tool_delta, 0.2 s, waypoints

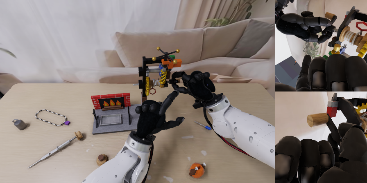R 138 375 422, -95 22 23, 2 76 -65, 14, tips -4 -138 198, 11 -158 197, -4 -123 119, -5 -129 104, 21 -117 97. L 123 380 304, 94 6 32, -19 -72 67, 67, tips -42 116 206, -17 196 203, -4 127 108, 4 136 94, 15 128 80. Camera 622, -1 72 70, 100 1 0

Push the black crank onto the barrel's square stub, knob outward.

R498501505500500500486t500500500r500500500l500500500 L500500500500500500502t501500500i501499500
